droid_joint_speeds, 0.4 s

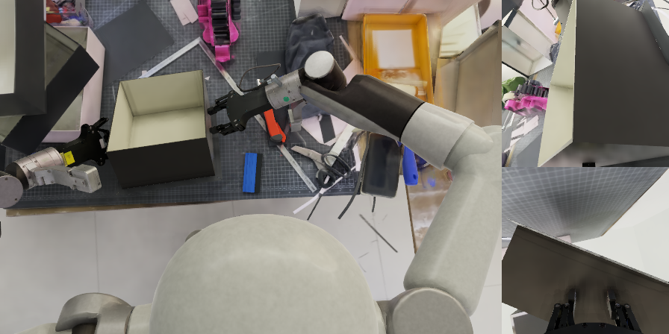R joints 82 33 -104 -78 -106 -7 -50, 400 72 158, -21 87 -44, -97 -12 23, 40. L joints 41 69 -28 -111 -13 -14 -45, 371 290 151, 50 -64 -59, -81 -11 -57, 0. Camera 126 3 1062, 18 0 -98, -2 -100 0

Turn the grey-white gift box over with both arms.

[0.17, 0.04, -0.13, -0.29, -0.43, 0.06, 0.40, 0.43, -0.06, 0.05, 0.20, 0.07, 0.05, -0.04, 0.16, 1.00]
